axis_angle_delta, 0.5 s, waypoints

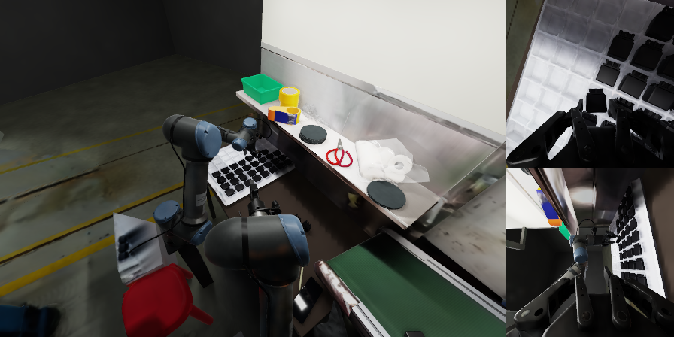R 389 195 256, 39 92 0, 0 0 -100, 40. L 588 546 80, 10 19 -98, 45 -89 -13, 54. Camera 74 -312 972, 37 59 -71, 85 -53 0

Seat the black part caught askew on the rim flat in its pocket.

right position: 0.0 0.0 0.0; gripper: 4.0
left position: -0.1 0.0 -1.1; rotation: -0.25 0.69 -0.68 0.1; gripper: 1.4
